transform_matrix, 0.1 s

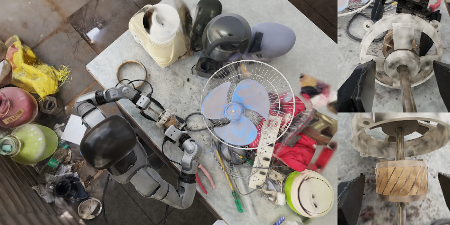R 206 -36 34, 5 82 -56, 95 13 28, 75. L 189 31 56, 23 -94 -25, -97 -24 2, 57. Camera 150 -93 938, 9 11 -99, 75 -66 -1
right matrix: -0.308 0.950 0.054 0.206 0.551 0.131 0.824 -0.036 0.775 0.284 -0.564 0.034; gripper: 0.075
left matrix: 0.074 -0.970 0.232 0.189 -0.234 -0.243 -0.941 0.031 0.969 0.016 -0.245 0.056; gripper: 0.057

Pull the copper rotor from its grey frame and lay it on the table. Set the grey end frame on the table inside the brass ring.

right matrix: -0.310 0.949 0.055 0.206 0.551 0.132 0.824 -0.036 0.775 0.286 -0.564 0.034; gripper: 0.035
left matrix: 0.076 -0.970 0.233 0.189 -0.235 -0.244 -0.941 0.031 0.969 0.016 -0.247 0.056; gripper: 0.020
